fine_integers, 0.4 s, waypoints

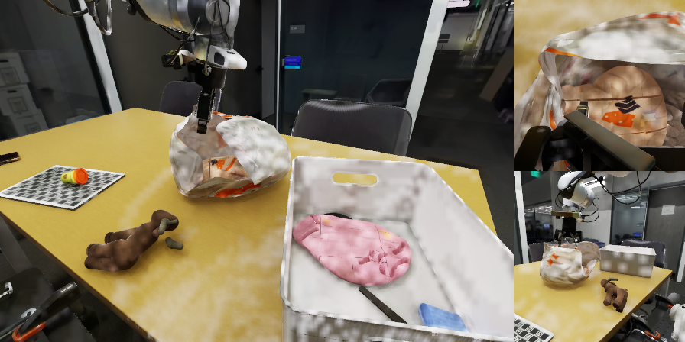R 618 181 190, -14 19 -97, 76 65 2, 82. Camera 178 -340 409, 70 54 -47, 60 -80 -2
61779,18145,18971,-12145,-26587,-1738,8220

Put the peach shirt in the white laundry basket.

60483,21423,6613,-10998,-27103,-2080,8182
